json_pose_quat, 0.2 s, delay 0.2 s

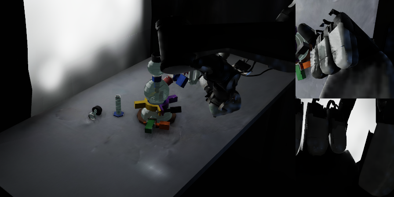R 396 -125 160, 22 95 -20, -97 22 -3, 29, tips 43 101 69, 46 46 74, 27 74 5, 40 74 -9, 51 73 -27. L 295 22 170, 97 -12 -19, -22 -36 -91, 29, tips 36 -100 69, 35 -45 71, 12 -75 5, 24 -76 -10, 38 -77 -26. Camera -248 942 737, 56 -66 -51, -76 -65 0
{"right": {"position": [0.396, -0.125, 0.160], "rotation": [0.502, -0.492, 0.598, 0.385], "gripper": 0.029, "thumb": [0.043, 0.101, 0.069], "index": [0.046, 0.046, 0.074], "middle": [0.027, 0.074, 0.005], "ring": [0.040, 0.074, -0.009], "little": [0.051, 0.073, -0.027]}, "left": {"position": [0.295, 0.022, 0.170], "rotation": [0.320, -0.615, 0.468, -0.548], "gripper": 0.029, "thumb": [0.036, -0.100, 0.069], "index": [0.035, -0.045, 0.071], "middle": [0.012, -0.075, 0.005], "ring": [0.024, -0.076, -0.010], "little": [0.038, -0.077, -0.026]}}

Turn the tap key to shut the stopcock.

{"right": {"gripper": 0.035}, "left": {"position": [0.318, 0.030, 0.153], "rotation": [0.285, -0.720, 0.393, -0.495], "gripper": 0.035, "index": [0.035, -0.046, 0.071]}}
